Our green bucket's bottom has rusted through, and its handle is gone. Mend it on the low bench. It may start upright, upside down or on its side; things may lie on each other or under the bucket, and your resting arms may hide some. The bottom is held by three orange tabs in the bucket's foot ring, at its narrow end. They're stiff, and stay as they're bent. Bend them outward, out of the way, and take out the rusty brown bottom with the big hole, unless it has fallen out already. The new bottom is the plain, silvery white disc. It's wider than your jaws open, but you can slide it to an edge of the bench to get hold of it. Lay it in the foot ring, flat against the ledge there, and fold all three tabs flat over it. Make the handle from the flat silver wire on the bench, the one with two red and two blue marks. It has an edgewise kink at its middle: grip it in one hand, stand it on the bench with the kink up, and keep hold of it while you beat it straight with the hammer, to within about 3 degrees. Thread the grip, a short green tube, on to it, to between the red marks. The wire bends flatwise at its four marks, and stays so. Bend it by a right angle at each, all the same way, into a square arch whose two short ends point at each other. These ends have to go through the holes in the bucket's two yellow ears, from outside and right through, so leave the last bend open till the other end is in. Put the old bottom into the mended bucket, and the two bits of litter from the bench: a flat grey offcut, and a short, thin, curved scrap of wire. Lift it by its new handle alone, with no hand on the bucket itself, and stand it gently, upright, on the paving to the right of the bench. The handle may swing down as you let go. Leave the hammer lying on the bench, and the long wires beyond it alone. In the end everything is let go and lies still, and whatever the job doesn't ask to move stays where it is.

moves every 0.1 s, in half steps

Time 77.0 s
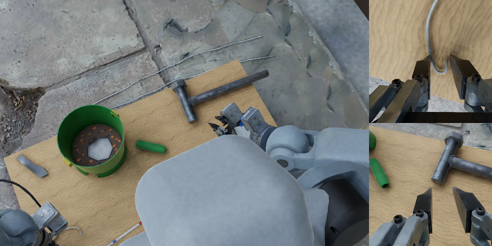C569 R522800368451572550570499571026e640714310 L410834287503600503573500432022e382674261

L502500494500500500478
L502500494
L502500494
L501500496
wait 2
L501460498
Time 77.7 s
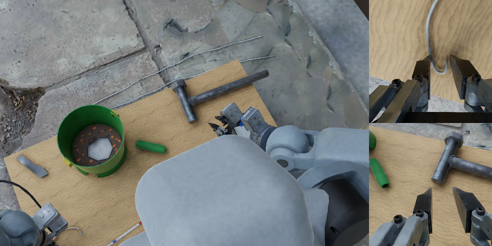C569 R522800368451572550570499571026e640714310 L410833287503600503573499432022e382673260

L503422499
L511406534502510501490
L521408559502520501490
L525410577502524501490
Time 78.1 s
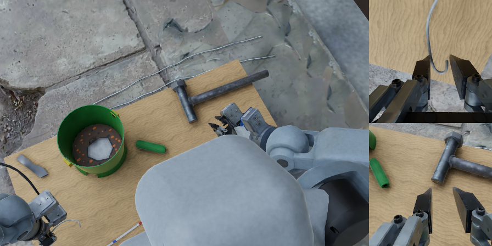C569 R522800368451572550570499571026e640714310 L412818291504600502569499427022e384661257

L526412582502526501490
L526414588504526501490e547424547
L526418588504526501490e551426548
L528432593504522501490
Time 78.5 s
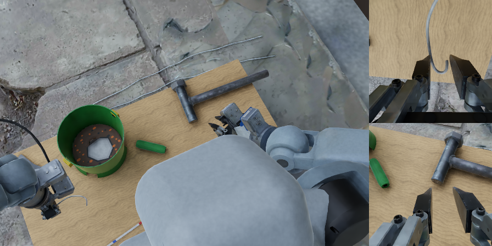C569 R522800368451572550570499571026e640714310 L419800308505600501553498415022e394646268

L527446603504518501490
L528466612504516501490
L529478619504512499490
L533486620503510499490
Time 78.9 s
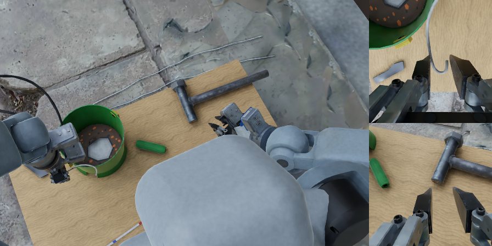C569 R522800368451572550570499571026e640714310 L424794326505600501545499411022e400643278

L530488623502510501490e549510582
L526490622504510501490e549514575
L520490622504510501490
L508534579
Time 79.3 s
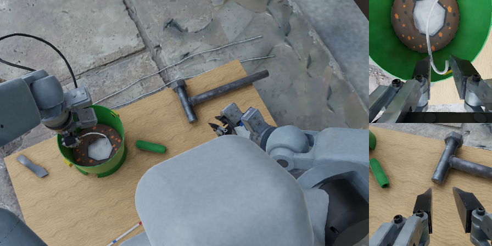C569 R522800368451572550570499571026e640714310 L430792349505600501538499408022e410646293

L494578545
L494608506e480594533
L497614501e480600527
L506592502
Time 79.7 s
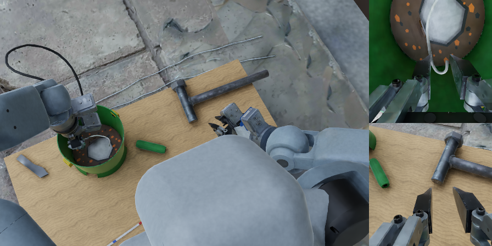C569 R522800368451572550570499571026e640714310 L429813353504600502537500407022e408663301

L506568502
L504542508
L502530505
L502514507501500498514e492520497
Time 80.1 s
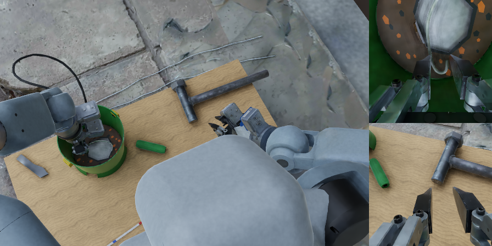C569 R522800368451572550570499571026e640714310 L429821353504600501537500407023e408671304

L502504507501500498514e491512495
L502498507502498501512
L502498505502500501505
L504498501
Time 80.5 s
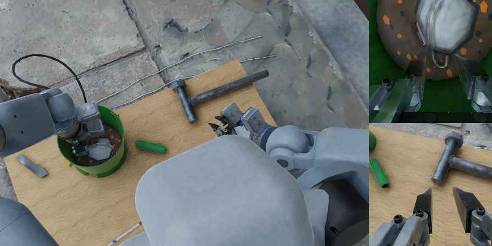C569 R522800368451572550570499571026e640714310 L429822354504600502538500407034e407672303

L503498503
L503498503
L502498505
L502498505
L502498505
L502498505
L502498505
L501498504
hold
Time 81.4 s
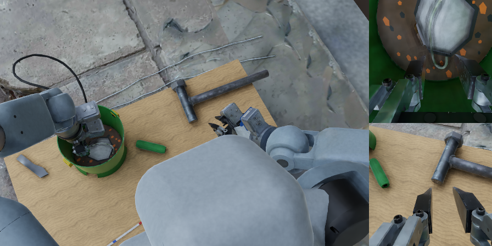C569 R522800368451572550570499571026e640714310 L429822354505600502538500407034e407672303

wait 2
L501454503
L499408502
L501386504
L502386501
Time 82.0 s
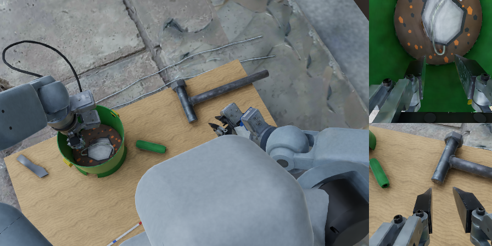C569 R522800368451572550570499571026e640714310 L429807354505600502538500407034e406661299

L486412484500510500500
L469434474500518500500
L441476447498532499500
L421504435499544497500e457494442
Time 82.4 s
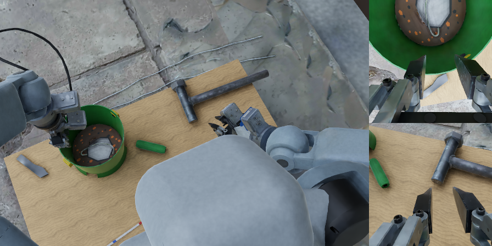C569 R522800368451572550570499571026e640714310 L424793351506600503522501403034e404650290

L414528426496544499500e453514447
L421534437499544497500
L426554458499544497506
L423570477499544497506
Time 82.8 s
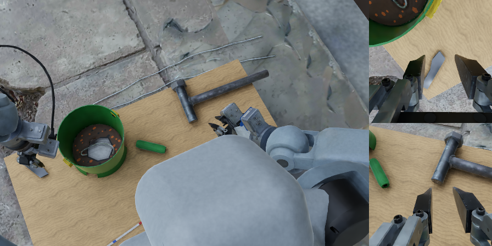C569 R522800368451572550570499571026e640714310 L407800340508600500487501401035e397653282

L423574502498544499506
L419570520498544499500
L427558531500540500500e495572530
L433550531500534500500e496568522
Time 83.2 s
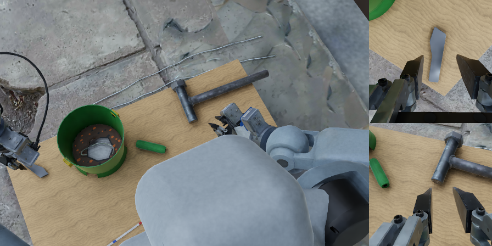C569 R522800368451572550570499571026e640714310 L393813342508600496454500411039e396666289

L456534527501524498500
L465524519502516501500
L483512511502508501500
L497506503
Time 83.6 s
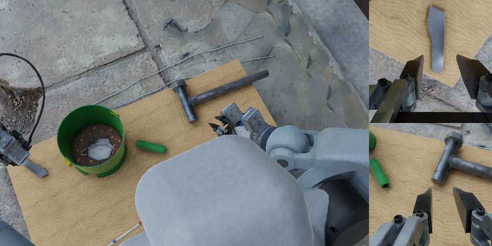C569 R522800368451572550570499571026e640714310 L386818346508600496443501418039e396674292

hold
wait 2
L503536499
L502570501
L502572494
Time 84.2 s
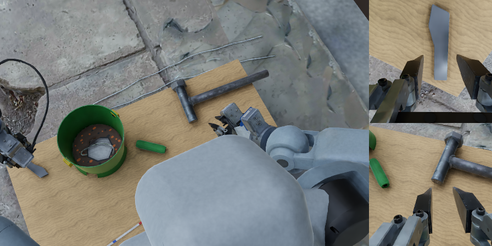C569 R522800368451572550570499571026e640714310 L387825346509600496443502418039e397679293

L499556496
L500534500
L500522500e497526497
L499510502500500500461e494516494
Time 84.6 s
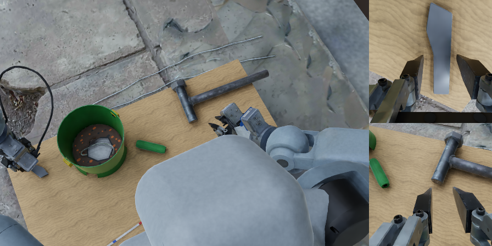C569 R522800368451572550570499571026e640714310 L387833346508600496442501418039e398686295

L497504501500498500461
L498500499500500500472
L498500499500500500477
L501500498500500500477
L501500498500500500477
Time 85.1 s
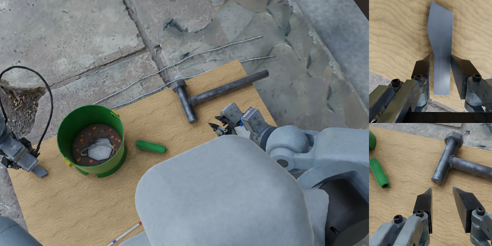C569 R522800368451572550570499571026e640714310 L387834346508600496442501418023e397686294

hold
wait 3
L498460499
L496422499500498500490
L474410489500482500490
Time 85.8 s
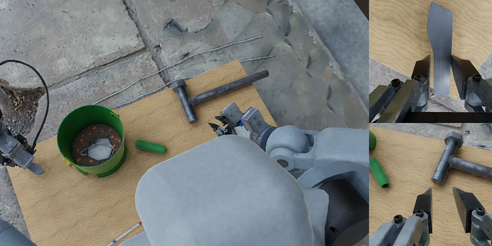C569 R522800368451572550570499571026e640714310 L386826346508600496443501418023e396681292

L458420468500470500490
L480424472500468500490e467450433
L519420490500468500490e477450441
L563414514501472498490
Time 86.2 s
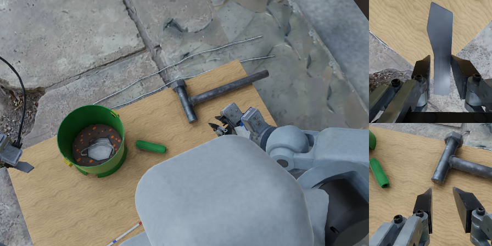C569 R522800368451572550570499571026e640714310 L384808341509600498467501406023e390668280

L578410520501474498490
L587424523501474498490
L592436523501474498490
L601458526500474500490e506482500
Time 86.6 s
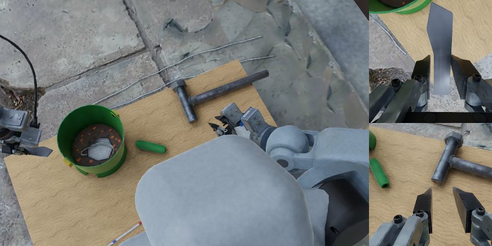C569 R522800368451572550570499571026e640714310 L398795345509600500485501401023e392659277

L607472532500472500490e509496512
L619488535501472496490
L617496534501472498490
L613502530498472499490
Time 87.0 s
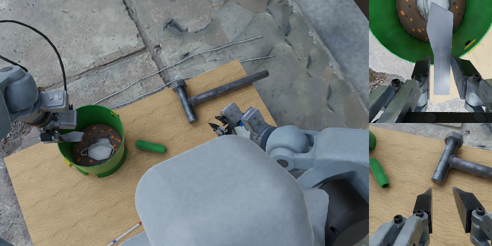C569 R522800368451572550570499571026e640714310 L422791353509600503511502401023e395659283

L610504531498472499490
L575542521501482498490e511546540
L543578509501492498490e504564536
L517606495
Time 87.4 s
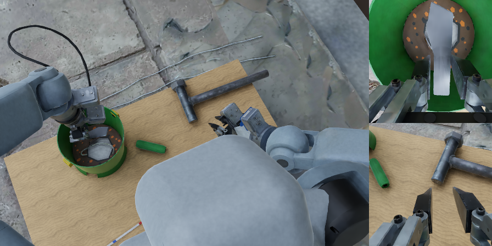C569 R522800368451572550570499571026e640714310 L435798357509600504523502403023e398666290

L509612499
L501594498
L498572495
L498546499
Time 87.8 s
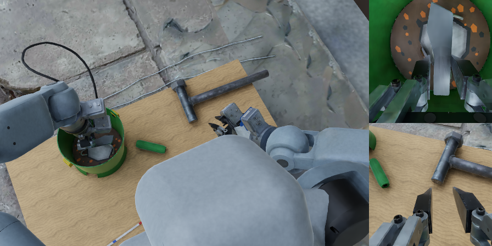C569 R522800368451572550570499571026e640714310 L436816357509600504523502403023e399678296

L499532497
L499518497500500500514
L499508497500500500514
L501502498498500499512
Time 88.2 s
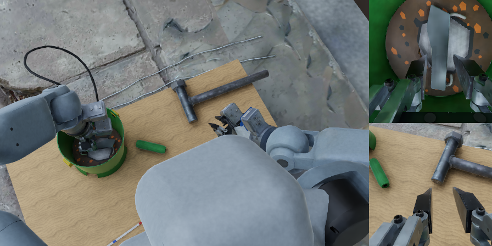C569 R522800368451572550570499571026e640714310 L436820357509600504524502403033e400681297

L501502498498500499505
hold
hold
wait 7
R490514469499480497500 L500464500
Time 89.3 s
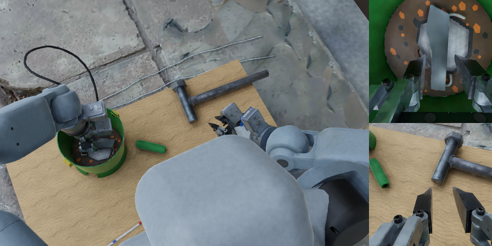C569 R521800367450572548568498573026e641714310 L436820357509600503523501403034e400679297

R482528438499460497500 L500426500
R484538426498452495500 L498404506
R484540426498452493500 L502402507
R483538428498454495500 L502416505
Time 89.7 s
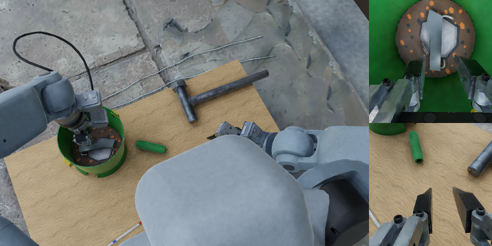C569 R517806352439574528539497592026e641710313 L436803356509600503524500403034e398669293

R483538428498454495500 L502426505
R483538430499452496500 L501448503
R479536429499452496500 L501462504
R479536429498454495500 L499480502
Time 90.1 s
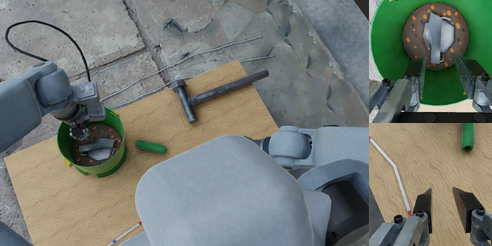C569 R513814337436576504504497600026e638715315 L436794357509600503523501403034e398663290

R478534431497454497500 L501490503
R481530440499460497500 L502496501e511482506
R482526451501466498500 Le512480507
R486516463498474499500 L495498502
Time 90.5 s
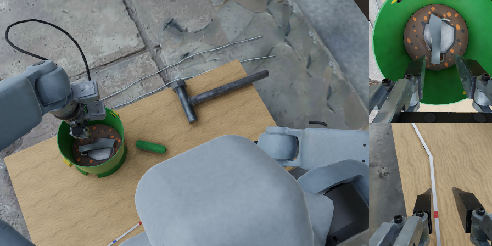C569 R510820325439578486476498597026e635723316 L436793357509600503524501403034e399661290

R488510474498482499500
R493506489500492500500
R496502494
hold
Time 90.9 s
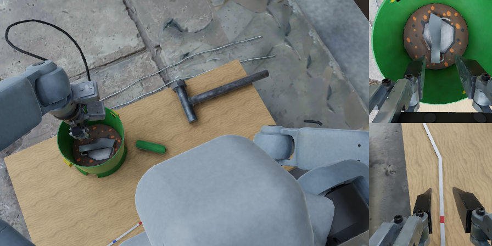C569 R509821323440578482470499595026e632727317 L436793357509600503524501403034e399661290

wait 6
R471520492500496500500
R442542485500494500500
R442546483
R459546490
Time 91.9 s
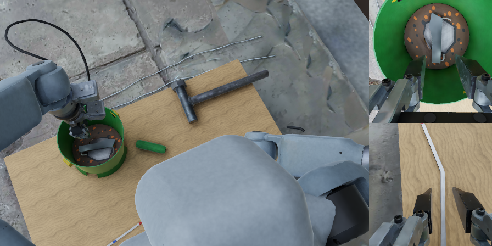C569 R499828320440577481467498595026e626737316 L436793357509600503524501403034e399660290

R481532493
R491516497
R495510502
R493510502
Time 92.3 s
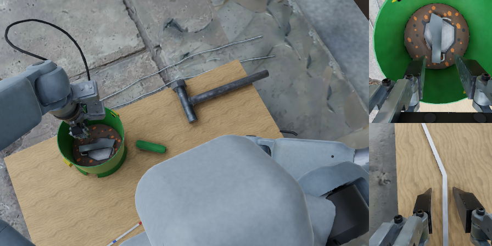C569 R496831319440577480467499595026e623740316 L436793357509600503524501403034e399660290

R497506501501498498474
R502504501501498498474
R503504503501500498484
R504502501500500500495
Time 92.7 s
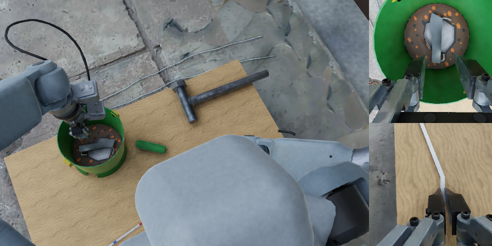C569 R496832319440578480467499594005e622741316 L436793357509600503524501403034e399660290

R504502501500500500495
R504502501500502500495
R503502503
R504502501
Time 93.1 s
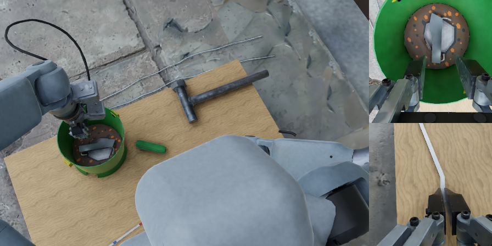C569 R496832319440577480467499594005e623740316 L436793357509600503524501403034e399661290

R504502501
R504502501
R503502503
R503502503
R504502501
R504502501
R504502501
R504502501
R504502501
R504502501
R504502501
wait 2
R502456505504500499495 L521496482492492482500
R504408508506500502495 L543492464482482462500
R493376521519502513495 L547492459478478454500
R495378532529504519495 L546492461480478455500
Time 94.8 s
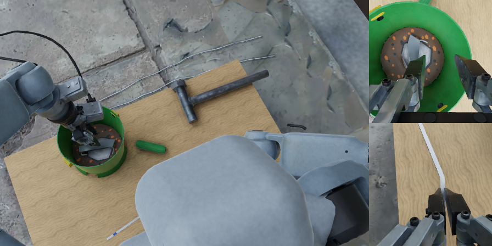C569 R498816324437577490470488595005e629731317 L445791350535593494532482407034e395666286

R499394533535502521495 L548492462480478456500
R495406537539502522495 L547494459478478456500
R495426538541502521495 L548494460478478454496
R494438540543502522495 L547494459478478454500e472570466
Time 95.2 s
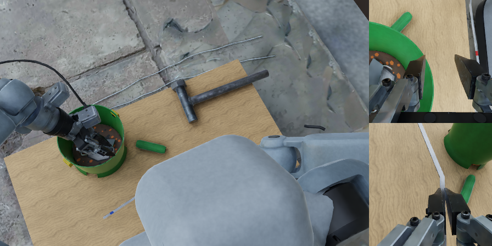C569 R498799334426566514476456587005e637718316 L456789341565575488536456418034e389676281

R493454542542502524495 L541496464480482461500e477566468
R493462544544502524495e510494478 L536496471482484466500
R497476539539502521495e506508479 L526496480488488474500
R496480535533502516495 L516500485493492485500
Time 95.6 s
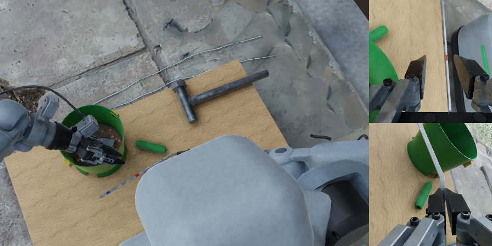C569 R497792343418546533486428568005e639716313 L463788335581558489533440427033e386686276

R497486526523502513495 L509498493496496492500
R496490516516500510495 L506498496
R496494505507500505495 L503498499
R496496499
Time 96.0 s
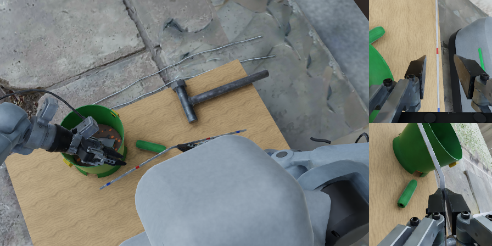C569 R498790347416539538490421560005e639717312 L463788335582557489532439428033e386687276

R495496496
R492494497
R492494497
R494494498
R494494498
R494494498
R494494498
R494494498
R494496498
R497498497
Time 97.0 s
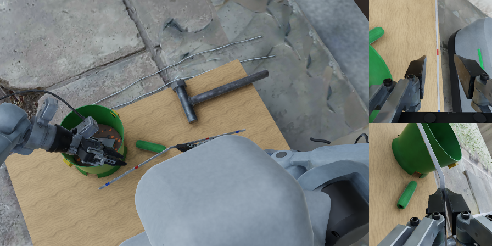C569 R497790346416539538491421560005e639717312 L464788335582556489532439428033e386687276

hold
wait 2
L521510501501498498493
L535518502501498496493
L539522497499500496495
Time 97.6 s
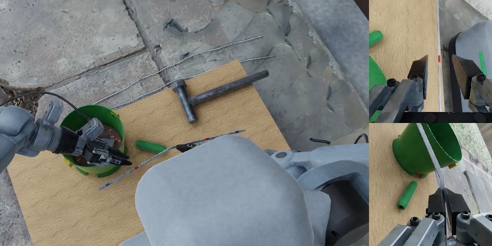C569 R497790346416539538491421561005e639717312 L468790335583555490532439428028e386689276

L532518499499498496500
L523514500
L520512499500500500486
L517508500500500500486
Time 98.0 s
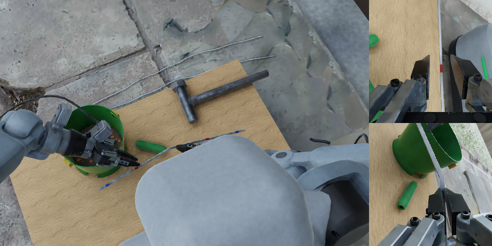C569 R497790346416539538491421561005e639717312 L472792335584553491532438428021e387692278

L515508499500500500490
L513510498
L513508498
L513508498
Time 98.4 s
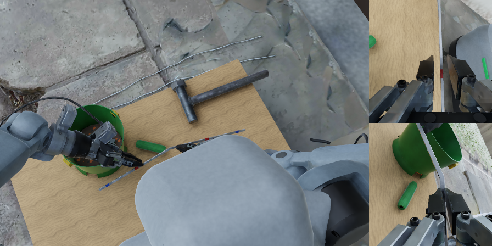C569 R497790346416539538491421561005e639717312 L475794335584553491532438428016e388692279

L511506500
L504502499500500500484
L502500501500500500484
L502500501500500500492
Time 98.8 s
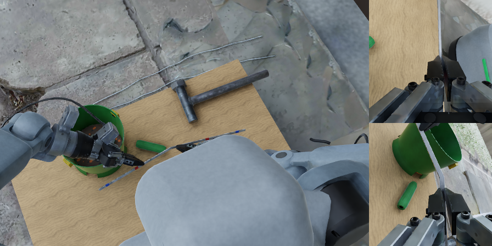C569 R497790346416539538491421561005e639717312 L476794335584553491532438428002e388693279

hold
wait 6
R500500500500500500526
R500500500500500500526
R500500500500500500521
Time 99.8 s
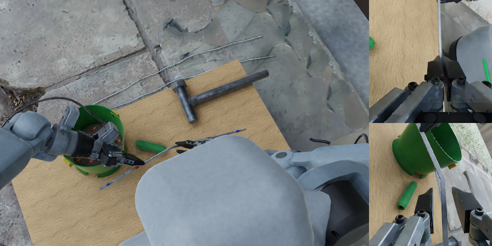C569 R497790346416539538491421561026e639717312 L476794335584553491532438428002e388693279

R500500500500500500506
hold
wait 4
R539484486 L479520475520500509498
R578468473 L458540451543498517498
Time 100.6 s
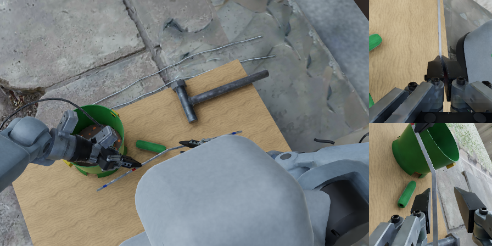C569 R500788345415538538492421560029e640713313 L474797334582557495534444424002e386692276

R569502514484496492505 L459544432544496518498
R540538559469492487505 L469542432543498517498
R528546604469492487508 L473552439541500515498
R526550616469494487505 L475564444538498514498e488528410
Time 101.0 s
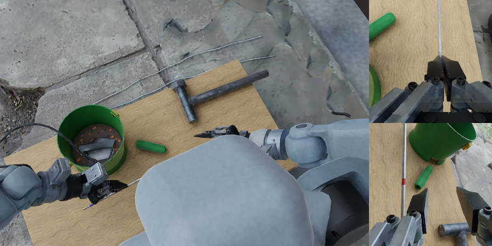C569 R511795353417552521481439577036e640702319 L463809322572567520541483411002e380692253

R525550624469494487508 L480582448529496513498e495544437
R524550623469494487505 L486590457526496510498
R525550630469496487508 L494576475516500504498
R524550628467498486506 L493568483
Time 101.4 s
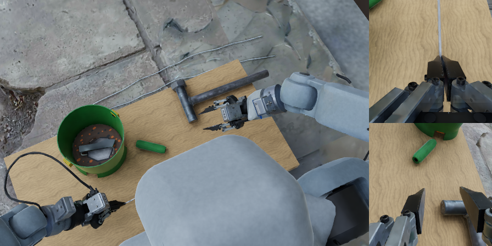C569 R515807373423564499470465589044e632720323 L460825315568567531543499410002e380700247

R524550628467498486508 L496544501
R525554624466498488506 L496530501e505522504
R523548613470498489508 L496516501e501514496
R522540599474500489505 L494512498
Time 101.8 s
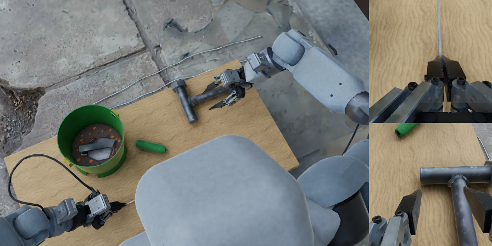C569 R519817393429568480463490592052e613735335 L461829316568566532543499410003e381703249

R516528574482500491500 L494508498
R514520554488502493500 L494508498
R511510529492502497500 L494508498
R505502515 L494508498
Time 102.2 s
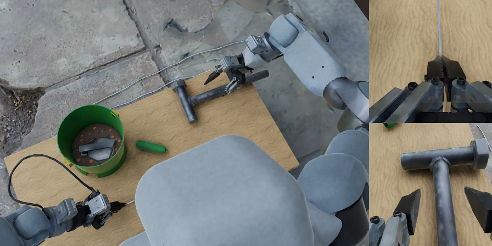C569 R520820402432568474463498593054e601738344 L461829316568566532543499410003e381704249

R502500505 L494508498
L494508498
L494508498
L494508498
L494508498
L494508498
L494508498
L494508498
R474524489501494498500 L494508498
R450548480501488498500 L494508498
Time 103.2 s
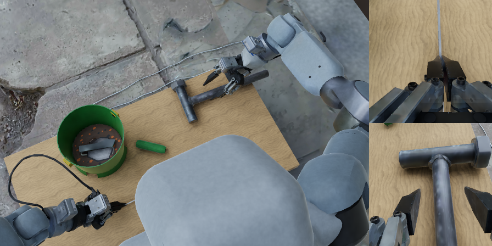C569 R518824401433569472460498592054e598739345 L461829316568566532543499410003e381704249

R444548478500490500500 L494508498
R464536487 L494508498
R483524494 L494508498
R488518493e493494508 L494508498
